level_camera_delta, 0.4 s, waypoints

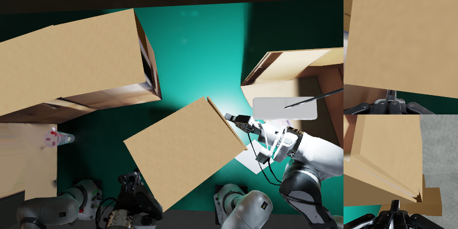R 118 768 71, -88 25 41, -16 -96 22, 0. L -198 755 -118, -2 80 60, 43 55 -72, 1. Camera 1257, -10 99 10, 99 10 0

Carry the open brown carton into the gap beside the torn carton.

R533490479484490508500 L566487562500520504499
